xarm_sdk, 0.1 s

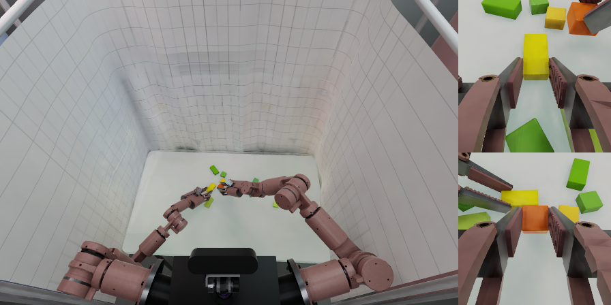R 503 33 57, 42 56 -71, 80 -60 0, 27. L 495 109 22, 63 -44 -64, -58 -82 0, 27. Camera -132 -23 1340, 55 1 -83, 0 -100 -1
right.set_servo_cartesian([502.7, 33.4, 56.8, 179.8, -44.6, 53.3])
right.set_gripper_position(278)
left.set_servo_cartesian([495.0, 109.1, 21.8, -179.8, -49.9, -35.3])
left.set_gripper_position(283)

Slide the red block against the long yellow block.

right.set_servo_cartesian([503.0, 36.5, 56.0, 179.8, -44.8, 53.4])
right.set_gripper_position(168)
left.set_servo_cartesian([494.7, 109.2, 22.0, -179.9, -49.9, -35.2])
left.set_gripper_position(168)
